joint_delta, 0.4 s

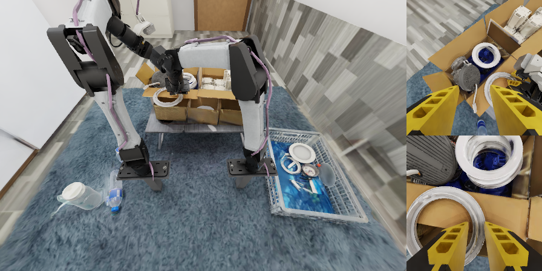R joints 52 111 97 -52 23 42, 332 89 398, 53 4 -85, 8 -100 0, 26. L joints 9 107 119 -78 32 48, 421 210 534, 43 -47 -77, -73 -69 1, 51. Camera -248 -3 799, 61 -3 -79, -3 -100 2

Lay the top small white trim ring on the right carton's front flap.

R497505508502517508501 L500500493501499498499
